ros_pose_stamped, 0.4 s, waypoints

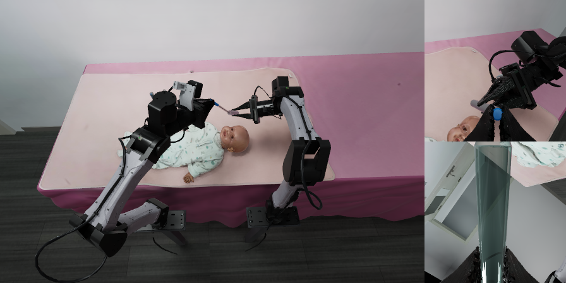R 330 -79 271, 11 94 -31, -82 -9 -57, 18. L 270 11 401, 65 -73 -22, -66 -68 31, 7. Camera -186 21 941, 51 -2 -86, -4 -100 0
right_pose: {position: {x: 0.3298, y: -0.0790, z: 0.2712}, orientation: {x: -0.702, y: 0.403, z: 0.232, w: 0.539}}
right_gripper: {position: 0.0177}
left_pose: {position: {x: 0.2703, y: 0.0112, z: 0.4009}, orientation: {x: 0.754, y: -0.202, z: 0.522, w: 0.344}}
left_gripper: {position: 0.0068}

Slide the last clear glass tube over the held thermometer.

right_pose: {position: {x: 0.3128, y: -0.0783, z: 0.2815}, orientation: {x: -0.655, y: 0.557, z: 0.237, w: 0.453}}
right_gripper: {position: 0.0109}
left_pose: {position: {x: 0.2710, y: 0.0111, z: 0.3997}, orientation: {x: 0.755, y: -0.202, z: 0.520, w: 0.345}}
left_gripper: {position: 0.0000}
